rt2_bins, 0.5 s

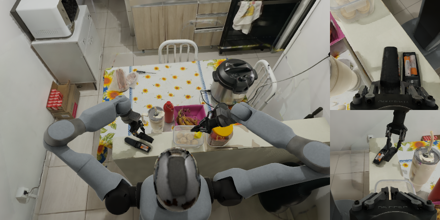R 339 -134 204, 7 74 -67, 100 -9 0, 5. L 396 160 60, -18 -28 -94, -84 54 0, 43. Camera -128 30 1229, 51 -2 -86, -7 -100 -2

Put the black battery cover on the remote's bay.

0 128 128 128 128 128 128 245 130 132 129 127 129 136 175
